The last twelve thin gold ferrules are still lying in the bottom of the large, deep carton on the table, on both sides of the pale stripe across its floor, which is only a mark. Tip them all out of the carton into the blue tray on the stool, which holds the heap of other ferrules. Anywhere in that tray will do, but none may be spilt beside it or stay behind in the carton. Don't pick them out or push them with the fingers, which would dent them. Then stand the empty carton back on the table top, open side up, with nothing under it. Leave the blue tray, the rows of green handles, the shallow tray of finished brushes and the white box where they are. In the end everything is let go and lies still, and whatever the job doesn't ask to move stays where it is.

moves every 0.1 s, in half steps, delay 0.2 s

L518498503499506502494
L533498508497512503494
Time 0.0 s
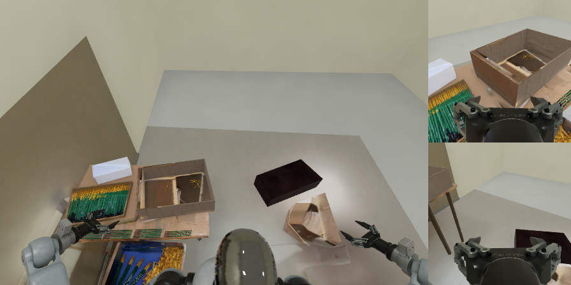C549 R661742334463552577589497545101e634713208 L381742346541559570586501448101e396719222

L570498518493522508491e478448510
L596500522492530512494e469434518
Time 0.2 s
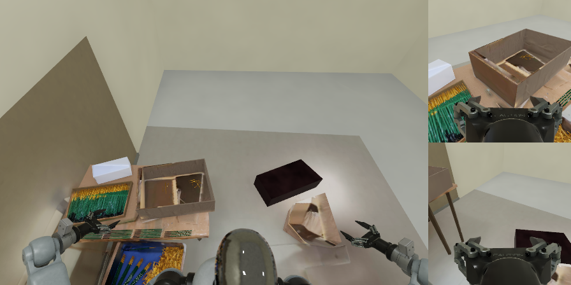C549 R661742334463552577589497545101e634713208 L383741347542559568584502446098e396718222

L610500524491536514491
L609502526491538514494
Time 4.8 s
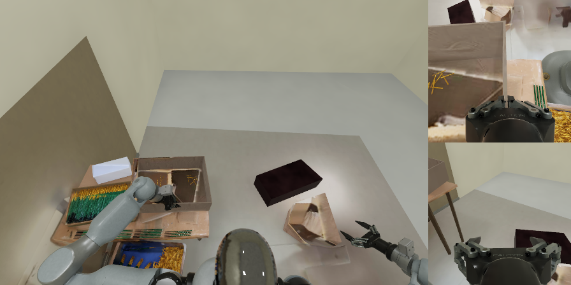C549 R661742334463552577589497545101e634713208 L459760363542590514509511401003e380690278

L493488502506502506498
L499492504
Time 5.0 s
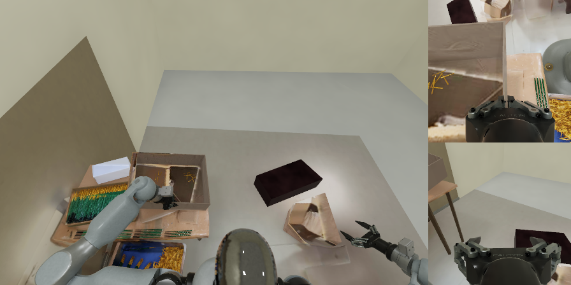C549 R661742334463552577589497545101e634713208 L456755363534592519504519402003e380690276

L501496504
L500496506
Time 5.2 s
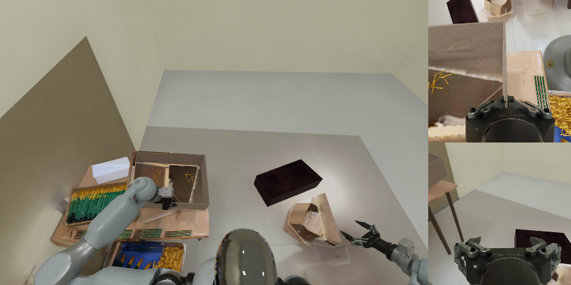C549 R661742334463552577589497545101e634713208 L455754363532593520503520402003e380690276

L500496506
L500496506
L501496504
L501498503
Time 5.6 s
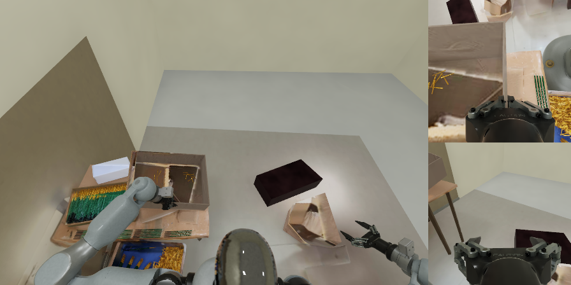C549 R661742334463552577589497545101e634713208 L455754363532593520503520402003e380690276

L499498502
hold
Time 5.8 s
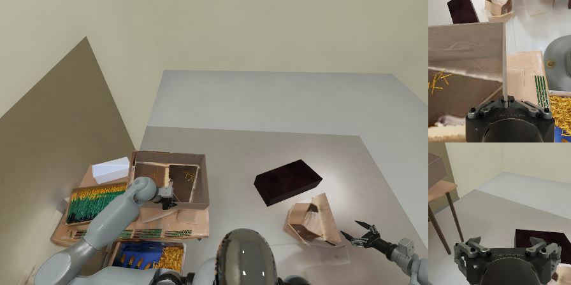C549 R661742334463552577589497545101e634713208 L455754363532592520503520402003e380690276

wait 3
L494496500505502506498
L487490500507504511498
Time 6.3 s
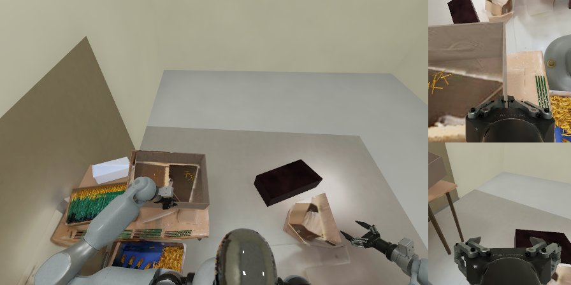C549 R661742334463552577589497545101e634713208 L455754363532592521503521402003e380690276

L477480501514506517498
L463476503519508525498
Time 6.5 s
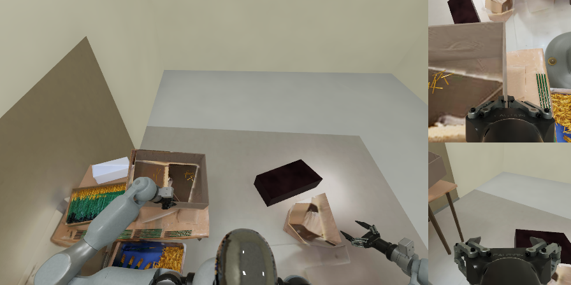C549 R661742334463552577589497545101e634713208 L454753364530593522501523403003e379690275

L458478506521508527498
L458482508521506526498
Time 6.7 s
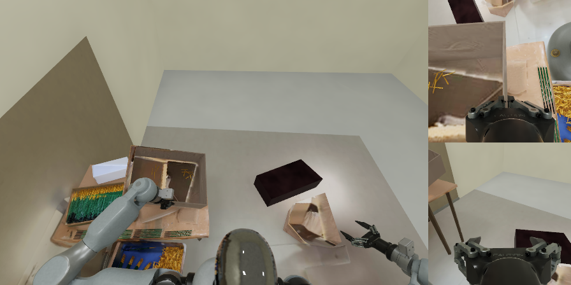C549 R661742334463552577589497545101e634713208 L450751364523593527497528404003e379691274

L451486510523506526498
L446488512525506527498
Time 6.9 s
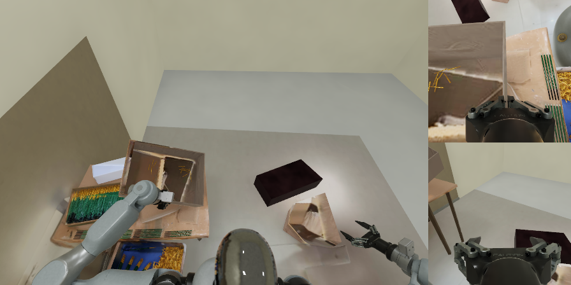C549 R661742334463552577589497545101e634713208 L445749365514593534491535407003e379691272

L443492514523504526498
L439494514523504526498
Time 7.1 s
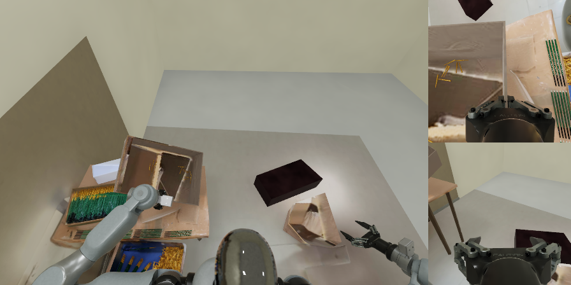C549 R661742334463552577589497545101e634713208 L439748367506590542485543411003e379692268

L434502511523504526498
L431508507524502524498
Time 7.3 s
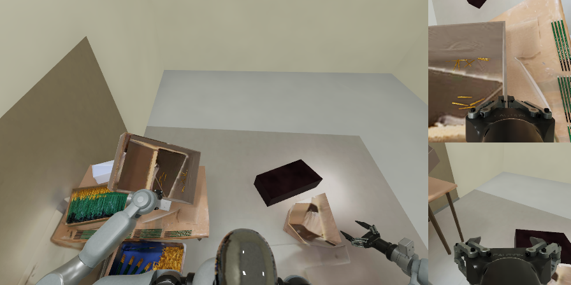C549 R661742334463552577589497545101e634713208 L433746369497586551479549415003e379694263

L425512499524502524498
L420514494524502524498
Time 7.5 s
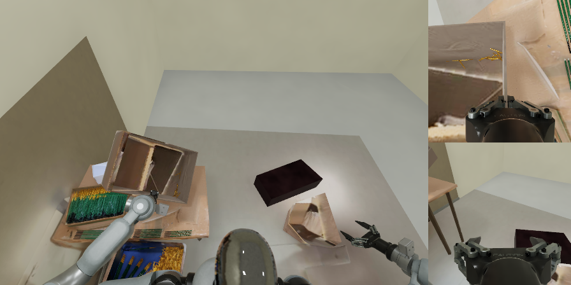C549 R661742334463552577589497545101e634713208 L425746371489580559473555421003e380696257

L415520477524504524498
L410522465524504524498
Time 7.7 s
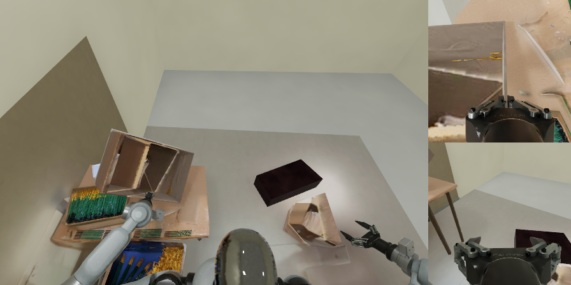C549 R661742334463552577589497545101e634713208 L416747371483573567466559427003e381697247

L414526439519502521498
L423524425515504517498
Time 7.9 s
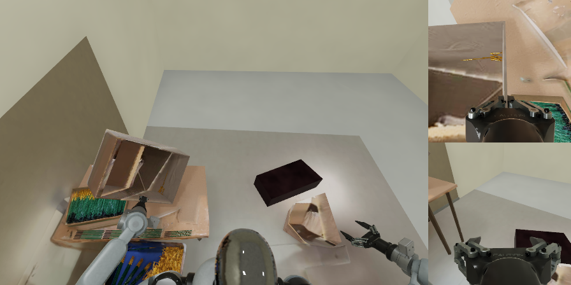C549 R661742334463552577589497545101e634713208 L407748370477563574459563434003e385698235

L433522412513504512498
L442518404510502509498
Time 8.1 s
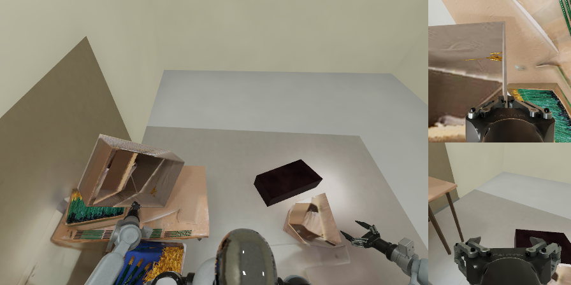C549 R661742334463552577589497545101e634713208 L398750363474556579452564439003e393698220

L449516396506502506498
L456512394506502506498
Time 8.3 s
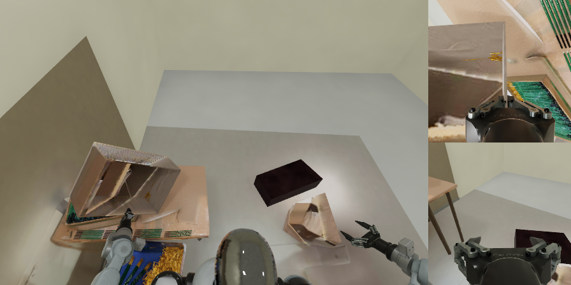C549 R661742334463552577589497545101e634713208 L393751357474551582449564443003e400697210

L456510392505502506498
L460508393503502503498
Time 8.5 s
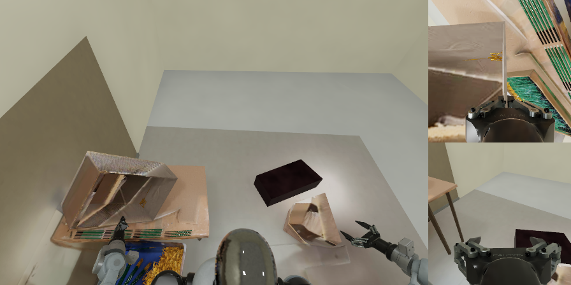C549 R661742334463552577589497545101e634713208 L387752344474547584445564447003e414692196

L456504394505500506498e605484451
L458504394508500507498e597492464
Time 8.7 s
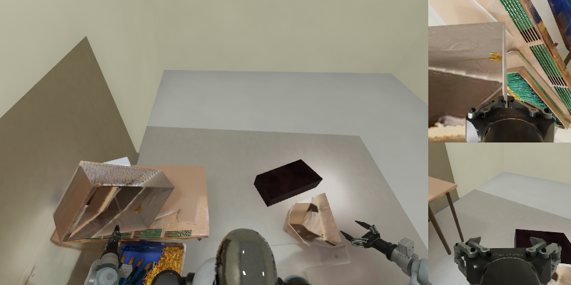C549 R661742334463552577589497545101e634713208 L385753336475545585443564449003e423689190

L466504422507500504498
L473508445503500503498
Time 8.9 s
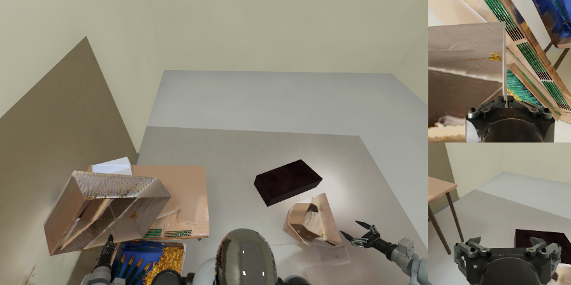C549 R661742334463552577589497545101e634713208 L380753323475542587440564452003e436687185

L489502476
L493504487
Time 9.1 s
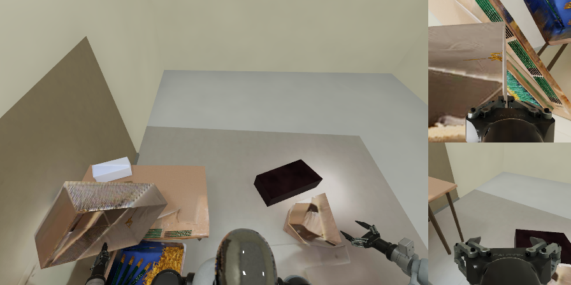C549 R661742334463552577589497545101e634713208 L377753316475540588439564454003e442686183

hold
hold
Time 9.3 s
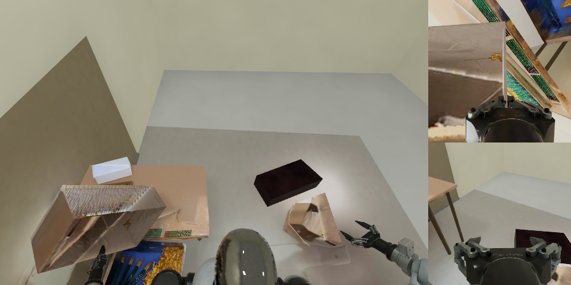C549 R661742334463552577589497545101e634713208 L375753314474539588438564454003e443686182

hold
L496502486503500499498
L491502476506500502498
L476510450508500507498
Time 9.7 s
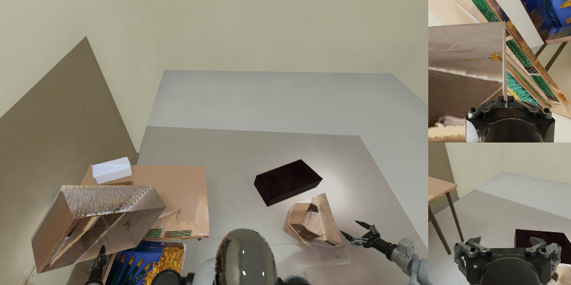C549 R661742334463552577589497545101e634713208 L375753314475539589438564455003e444686182

L468512435514502509498
L463524425518500510498
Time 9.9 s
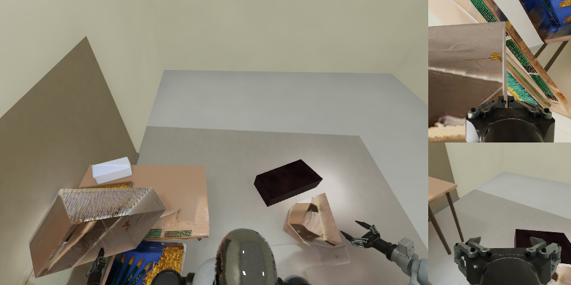C549 R661742334463552577589497545101e634713208 L375754312475537589438564456003e445686182

L468530429521502513498e498524499
L477536440521502513498e484526503
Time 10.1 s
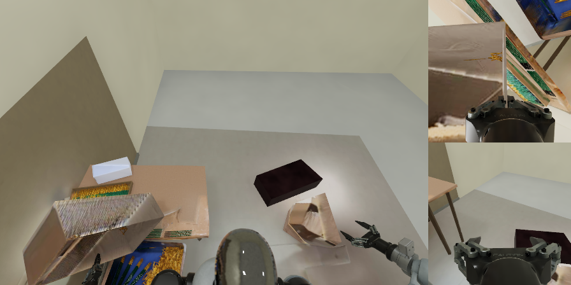C549 R661742334463552577589497545101e634713208 L372755304476530592434564462003e448689181

L483544448519502512498
L491542462522500511498
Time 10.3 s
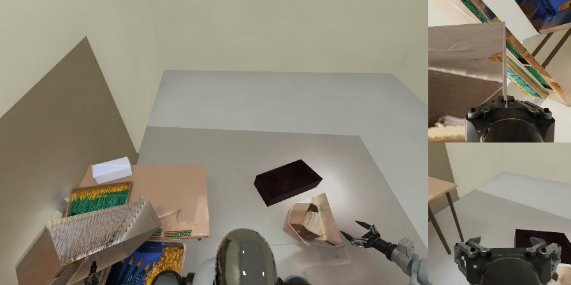C549 R661742334463552577589497545101e634713208 L369757298476520595430564469003e448692181

L492540464521498513498e485556508
L499536470521500513498e480550510
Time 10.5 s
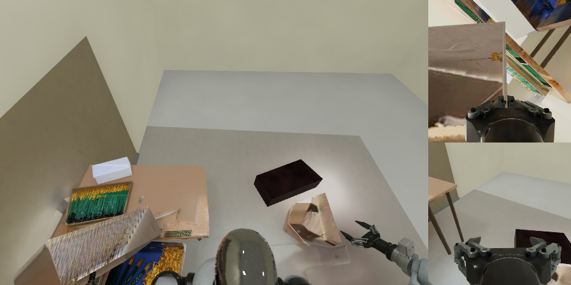C549 R661742334463552577589497545101e634713208 L368761293476511597426563475003e447698181

L503538476521502513498
L506536481520500515498
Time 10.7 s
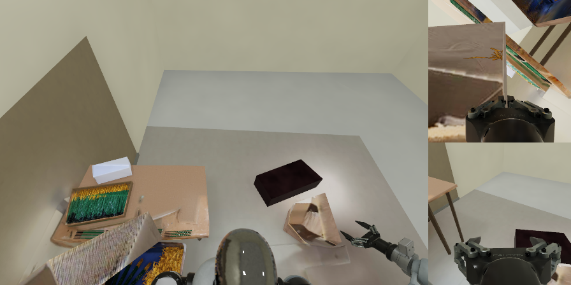C549 R661742334463552577589497545101e634713208 L368764290476501597423560480003e447704182

L507534479520498515498e492564518
L509532480521498513498e489560522
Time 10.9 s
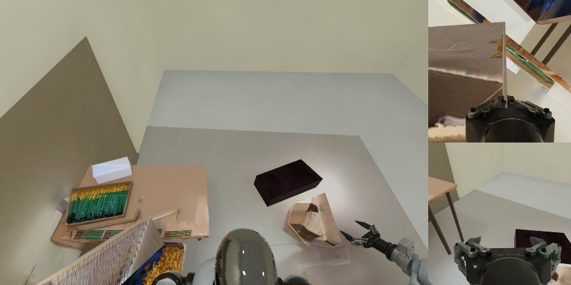C549 R661742334463552577589497545101e634713208 L369768289477492597419557486003e446711184

L511534487519500512498
L507526490513498511498
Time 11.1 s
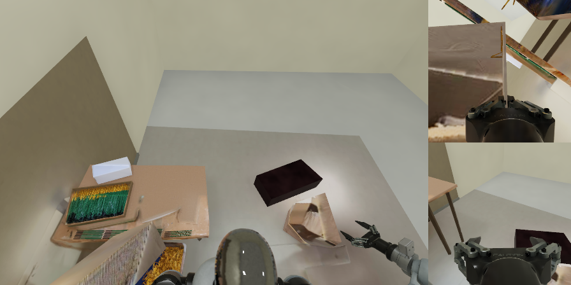C549 R661742334463552577589497545101e634713208 L370770287478483596416554490003e446719186

L503520490508498507498
L502510494
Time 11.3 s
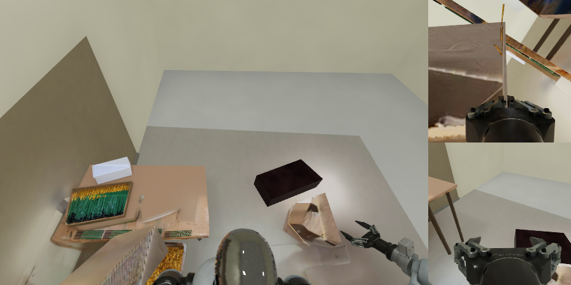C549 R661742334463552577589497545101e634713208 L372773286479475595414550494003e446725188

L498504499
hold
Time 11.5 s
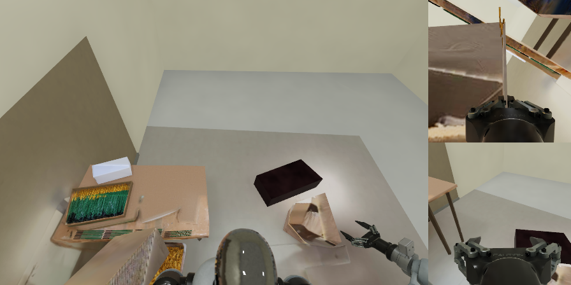C549 R661742334463552577589497545101e634713208 L372775285479472594413548495003e446728189

hold
hold
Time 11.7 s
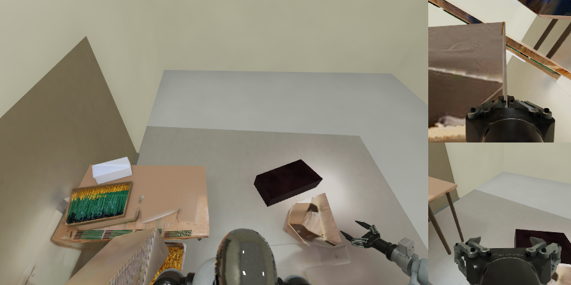C549 R661742334463552577589497545101e634713208 L372775285479472594413548495003e446729190

hold
hold
